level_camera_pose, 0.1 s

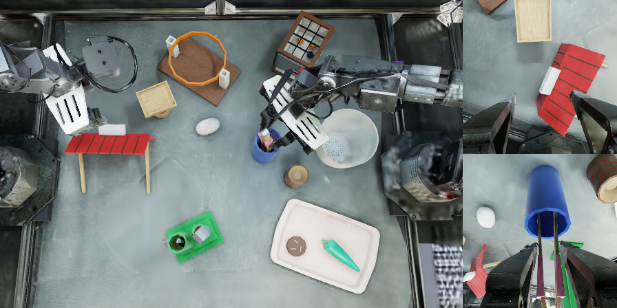R 87 707 184, -31 93 -19, 57 3 -82, 21. L -248 663 238, 24 97 10, 39 0 -92, 65. Camera 845, 2 98 21, 100 -2 0
R522677296469593481557503418021 L438666309524597510539500408065

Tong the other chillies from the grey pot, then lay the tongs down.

R522677296469593481558503418034
